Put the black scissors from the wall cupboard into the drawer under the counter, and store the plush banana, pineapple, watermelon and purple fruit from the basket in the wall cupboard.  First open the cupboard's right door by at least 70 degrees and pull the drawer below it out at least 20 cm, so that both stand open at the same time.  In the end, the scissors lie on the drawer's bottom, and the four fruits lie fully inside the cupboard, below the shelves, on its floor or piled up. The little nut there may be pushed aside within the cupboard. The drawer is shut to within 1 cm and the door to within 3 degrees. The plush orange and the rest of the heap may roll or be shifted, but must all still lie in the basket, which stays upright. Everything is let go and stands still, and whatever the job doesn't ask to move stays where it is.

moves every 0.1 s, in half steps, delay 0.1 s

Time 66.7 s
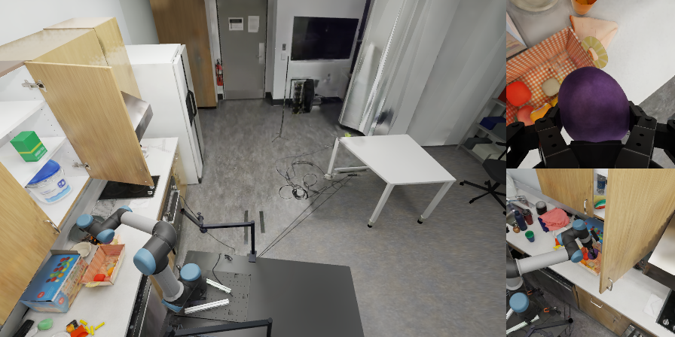C540 R266829474485595527547483586062

R497340510497462533490
R493338512498466532490
R486338514496468530490
R485338516496468530490
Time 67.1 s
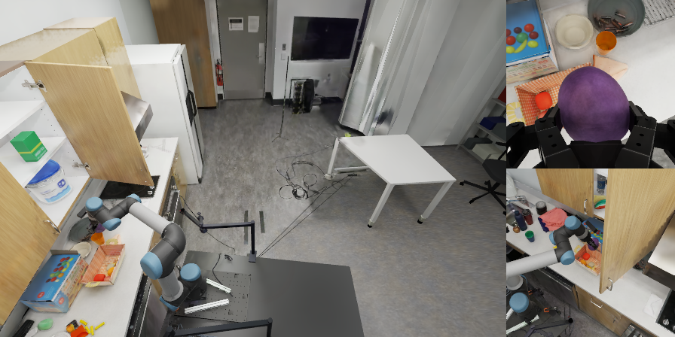C540 R265799475459589518528493596062

R479338517498468529490
R476338517498468529490
R442358515497470526490
R410378513497472523490
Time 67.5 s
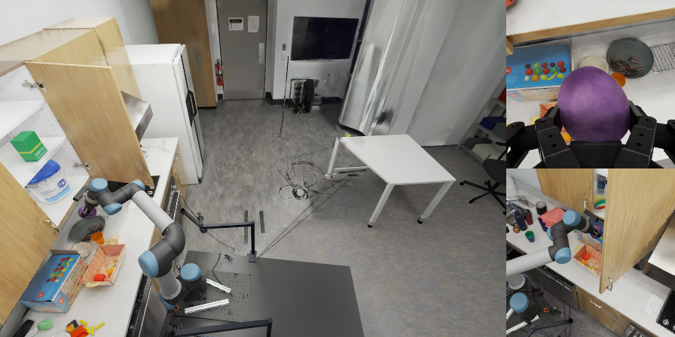C540 R261769478440580506508499600062

R367432506499478514490
R351474501499484507490
R337512495500490500490
R337518495498494499490
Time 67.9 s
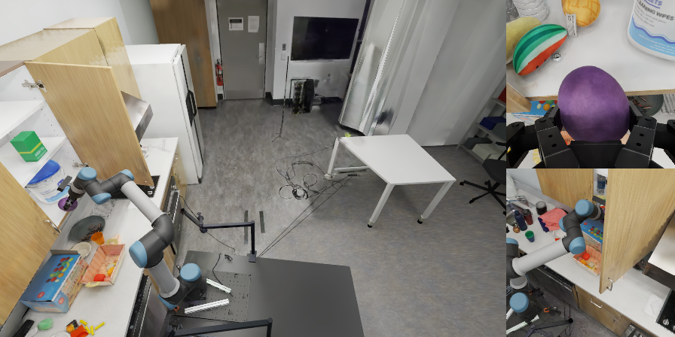C540 R238756478433574497495499600062

R353530495498496499490
R370536496498496499490
R406548496
R427556498
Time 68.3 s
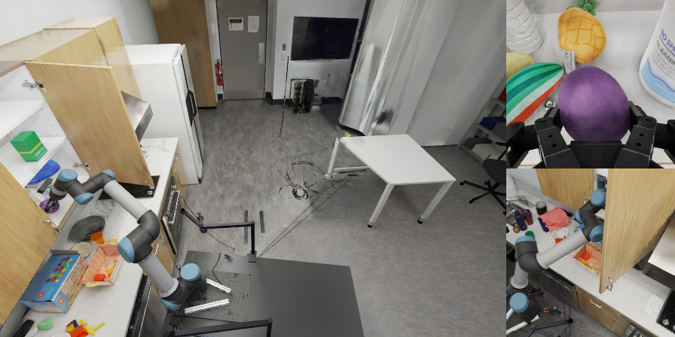C540 R212760477433574495492500600062

R462542500501500498523
R480522502501500498523
R496508502500500500523
R496510502498500499517
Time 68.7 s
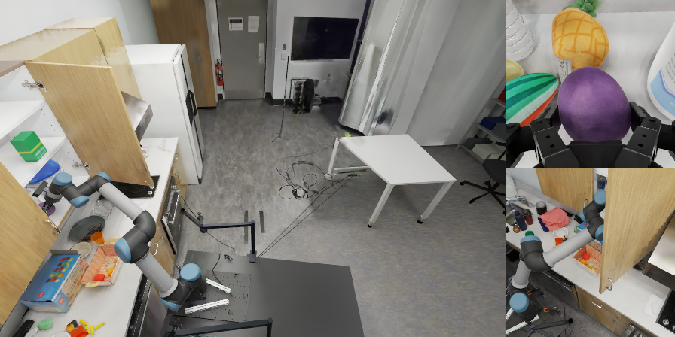C540 R206765477433574495492499600074

R498510503498500499505
R498506503
R499504502
hold
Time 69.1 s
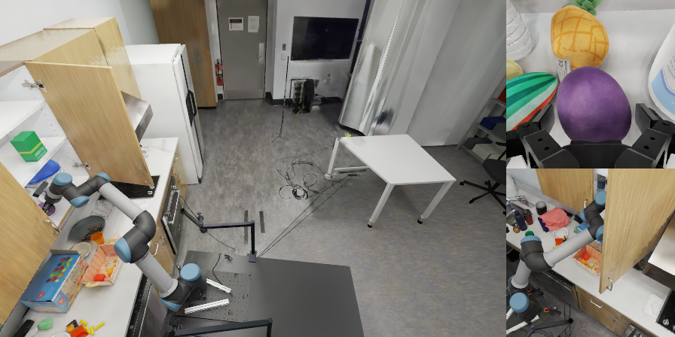C540 R206766477433574494492500600084

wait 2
R532488502
R563472504
R599458507499500504500
R609454511501502508500
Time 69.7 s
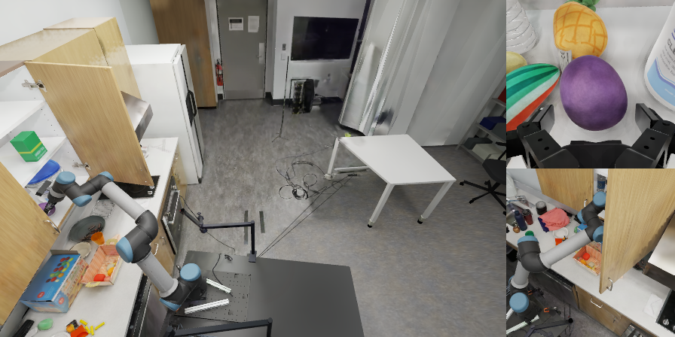C540 R212763477433574494492500600084

R628454516501504518500
R640454520500506526500
R649456522498506532500
R649454522498506532500
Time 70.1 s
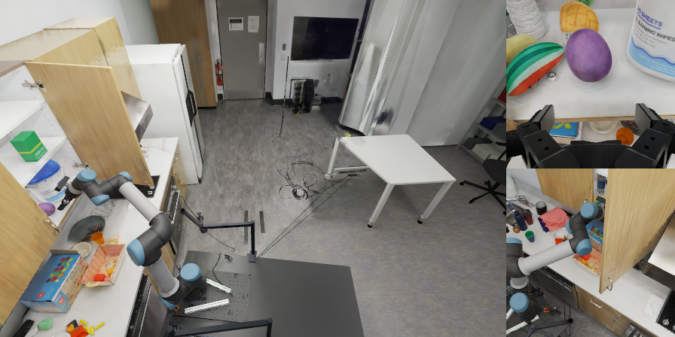C540 R235756481425566496494500600084

R624462517500504526500
R597470513501502521500
R549484506501500511500
R522492502
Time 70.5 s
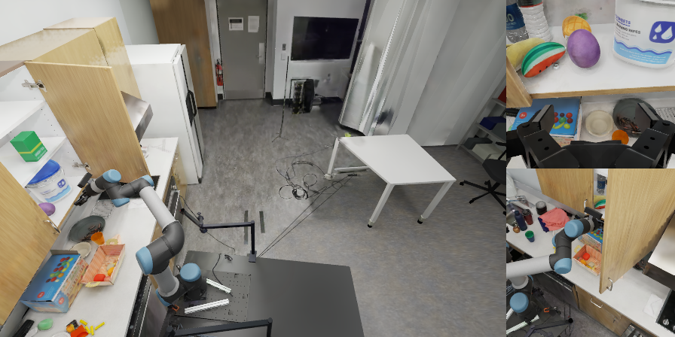C540 R256751484416554497497500600084

R502498497
hold
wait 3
R539492516500508500460
R575486531500514500460
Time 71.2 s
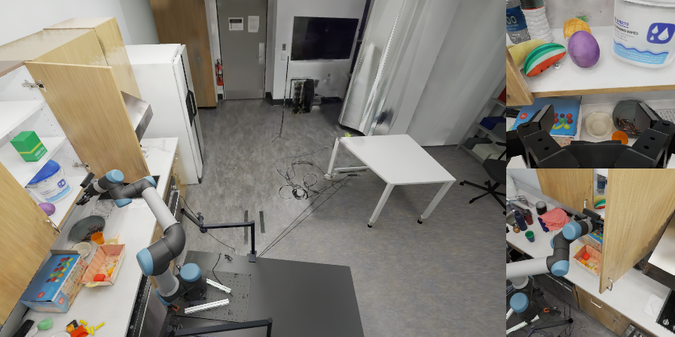C540 R258750484415553498497500600084

R618478548500522503460
R634476553500522503460
R645474559500524503460
R643474561500522503460
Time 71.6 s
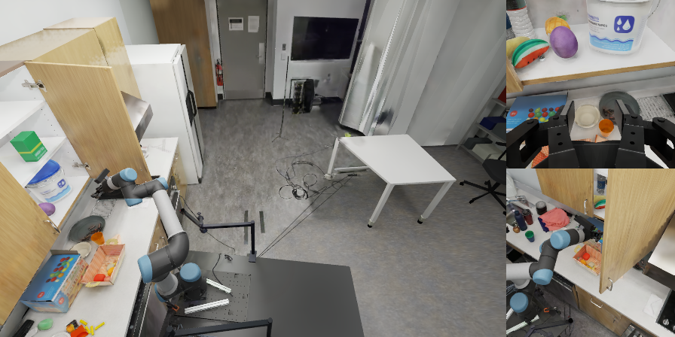C540 R279746493415552509510500600036

R641476564500520503471
R641478567499516504486
R637480571499510504500
R635478575501506506500
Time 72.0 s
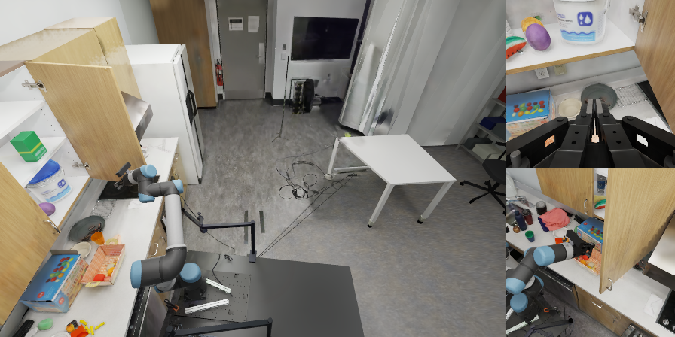C540 R305742505416550518521500598002

R633478580503500505500
R632478582503496505500
R627480591502492504499
R623482596502490504499
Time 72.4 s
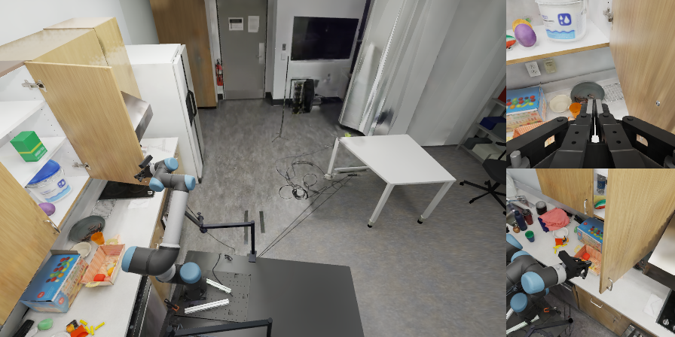C540 R329739519414547518521500598002

R591486616502480507499
R562490634502472507499
R497496623501468506499
R458500597499470504499
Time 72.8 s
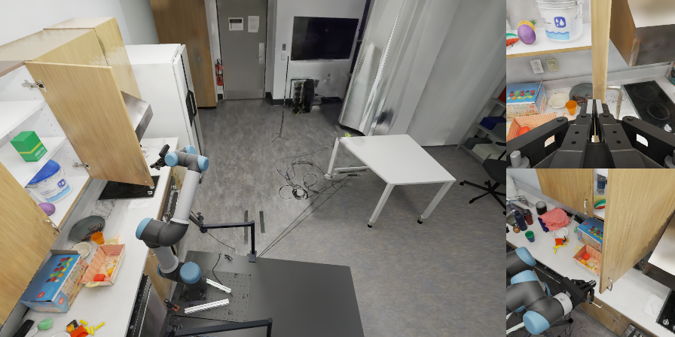C540 R345736540410544507508500600002

R424502550500476503499
R424502524500484503499
R450500501500492500499
R480500502
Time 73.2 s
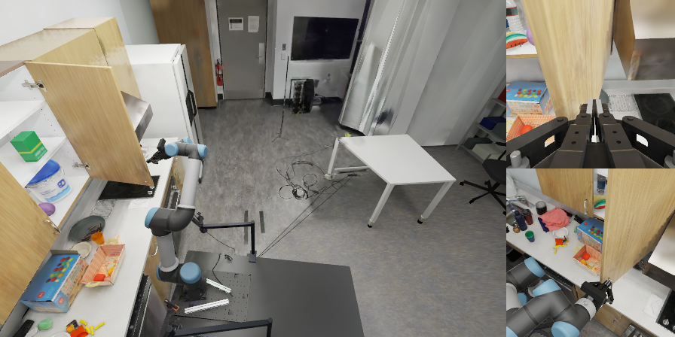C540 R333736549410542495494499600002

hold
hold
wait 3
R496502476500502500499
R492500450
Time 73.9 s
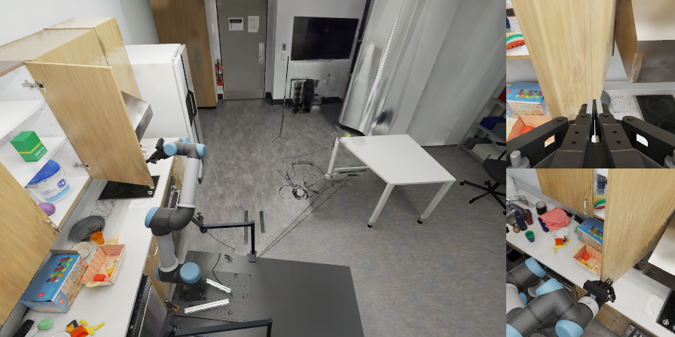C540 R332736549410543494493500600002

R484498418500506500499
R480496407500510500499
R468498383500514500499
R458496367502514501499
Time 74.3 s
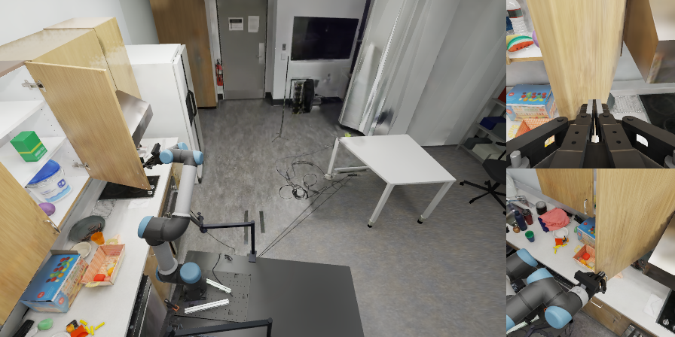C540 R329737536410543498498501600002

R445496354502516501499
R436496356500516500499
R424498358500516500499
R416498364500516500499
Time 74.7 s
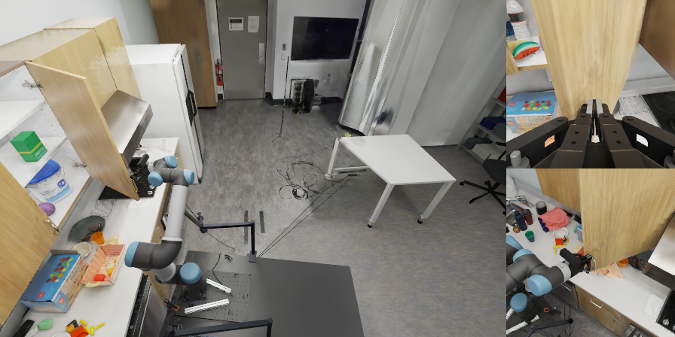C540 R319736511410543507508500600002

R407500370500516500499
R402500376500514500499
R393500384500508500499
R387500392
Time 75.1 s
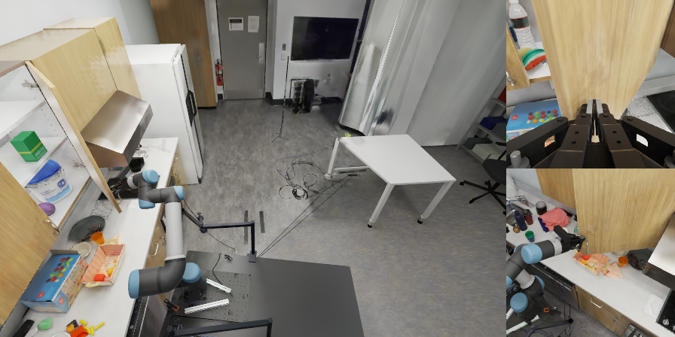C540 R302736488411543516517500598002

R377502401
R373504409
R370504422
R368502431
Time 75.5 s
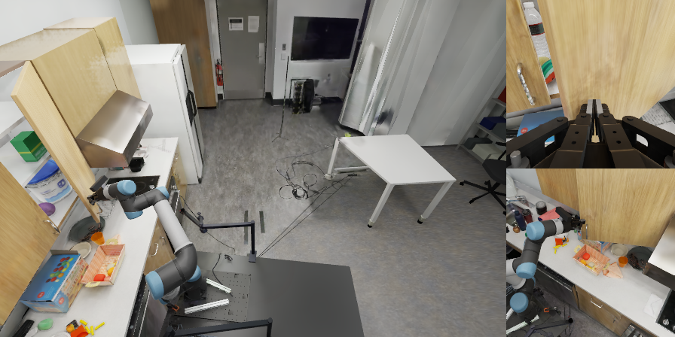C540 R279736470411543517518500598002

R376500444
R384498453
R401498467
R409498473
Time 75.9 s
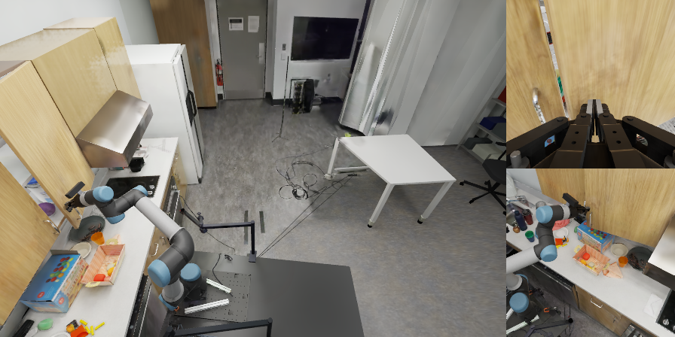C540 R257737460411543516518500598002

R425500481
R434498486
R452498493
R464498494
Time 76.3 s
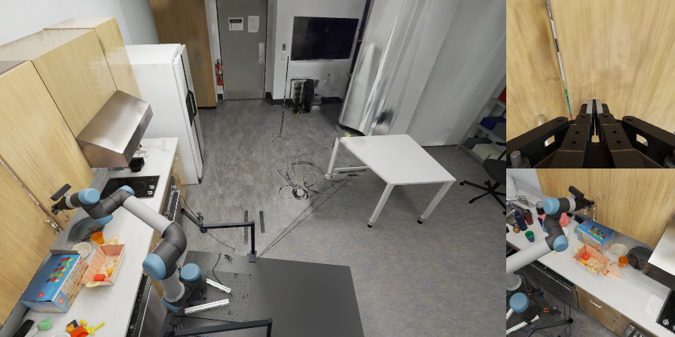C540 R243737457411543516518500598002

R483498496
R494498498
hold
hold
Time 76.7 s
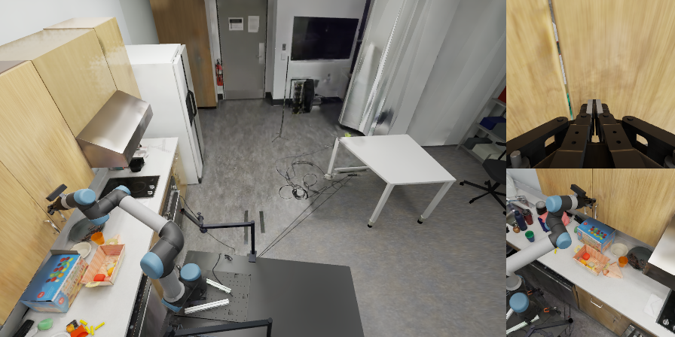C540 R240737457411543516518500598002

hold
R529498502500500500540
R556498507500500500540
R580498512500500500540
R583498518500500500540
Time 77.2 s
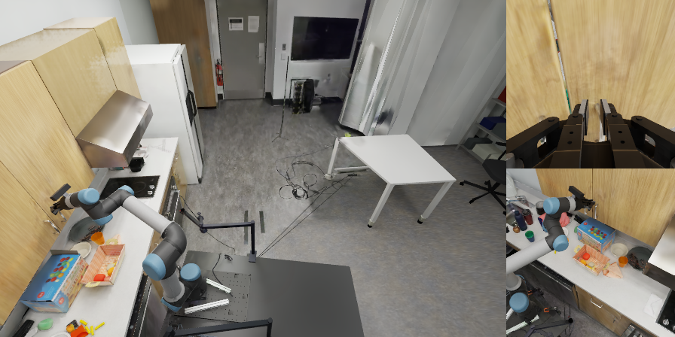C540 R246736457411543516518500598020

R575500519500500500540
R564500516500500500540
R537502509500500500534
R517502504500500500523
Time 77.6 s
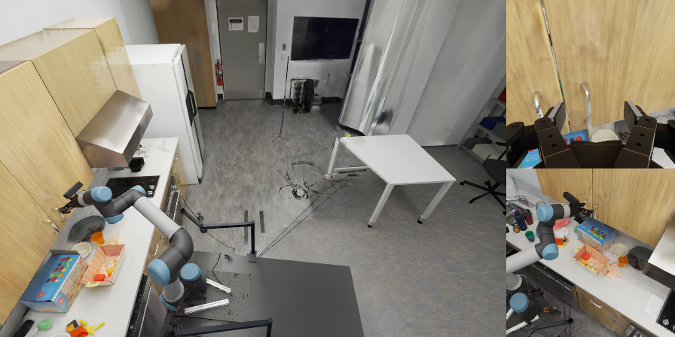C540 R258736460411543516518500598068

R502502501500500500510
hold
hold
hold
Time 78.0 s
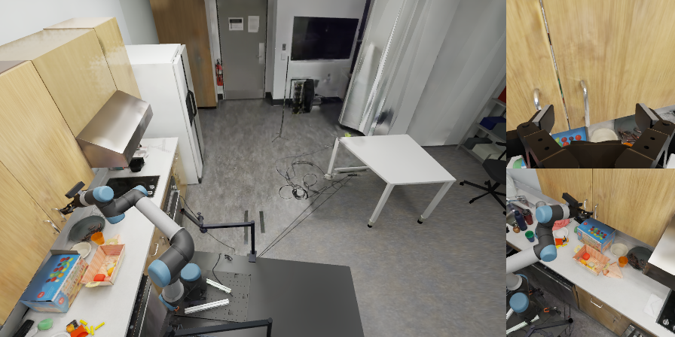C540 R259736461411543516518500598084

hold
hold
hold
hold
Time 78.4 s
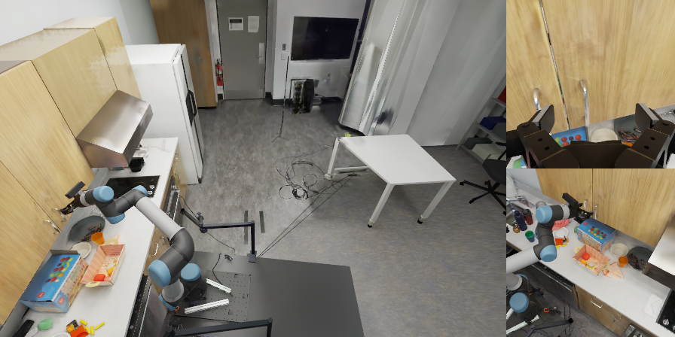C540 R259736461411543516518500598084

hold
hold
hold
hold
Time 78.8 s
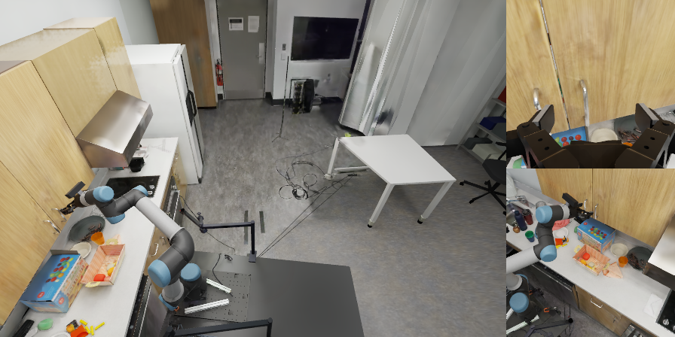C540 R260736461411543516518500598084

hold
hold
hold
hold
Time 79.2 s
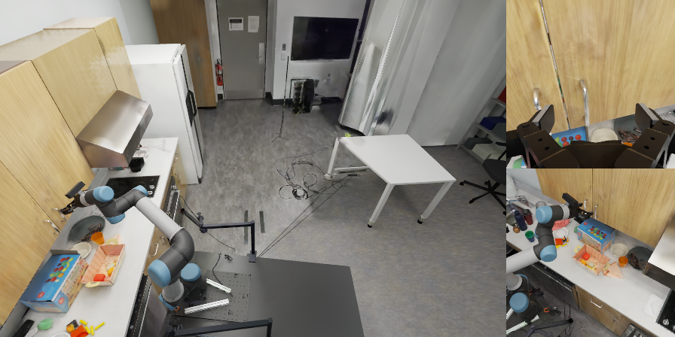C540 R260736461411543516518500598084

done
